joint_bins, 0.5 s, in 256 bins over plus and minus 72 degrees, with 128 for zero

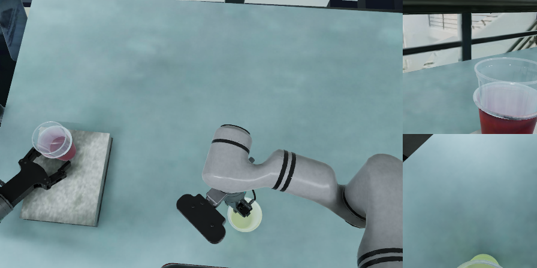R joints 74 108 -128 -79 -112 -101 117, 252 -53 85, -8 -10 -99, 64 76 -13, 19. L joints 10 -89 98 44 32 67 -56, 328 357 74, 79 -52 -34, -55 -84 1, 63. Camera 126 6 963, 30 2 -95, 7 -100 0

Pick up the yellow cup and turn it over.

126 129 127 129 126 130 127 0 138 136 126 141 126 129 122 255
